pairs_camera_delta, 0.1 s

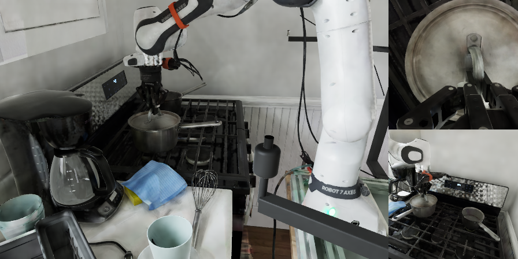R -148 -69 1036, 1 91 40, 86 20 -47, 13. Camera 543, 0 -91 -42

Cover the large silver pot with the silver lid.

position x=+7 y=+4 z=-1 rotation rx=+0.2 ry=-0.1 rz=+0.3 grip=+23
